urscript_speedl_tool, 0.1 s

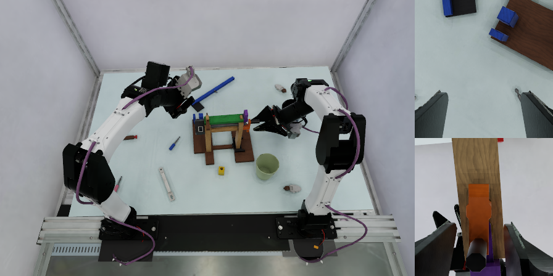R 156 803 515, -76 64 -12, 8 -10 -99, 34. L -116 756 580, 50 69 52, 51 26 -82, 54. Camera 961, -2 87 50, 100 3 0

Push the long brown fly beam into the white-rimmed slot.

speedl(in_tool([0.000, 0.000, 0.000, 0.00, 0.00, 0.00]), a=5) # right
rq_move(150) # right
speedl(in_tool([-0.167, -0.029, 0.024, -0.03, -0.69, 0.23]), a=5) # left
rq_move(76) # left
